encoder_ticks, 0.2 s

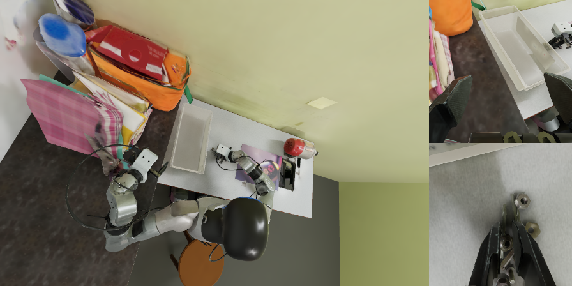R joints -60 -35 62 6 32 45 36, 292 -14 12, 9 49 -87, 98 -18 0, 11. L joints 49 64 103 -34 -71 76 -54, 160 280 245, 73 -32 -60, -37 -93 4, 82. Camera 84 237 864, 29 -24 -93, 22 -92 31
1367,1653,2751,2119,2410,2561,2459,11,2605,2777,3217,1656,1243,2914,1438,82

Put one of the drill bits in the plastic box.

1378,1651,2753,2118,2411,2559,2452,0,2605,2777,3217,1656,1243,2914,1438,82
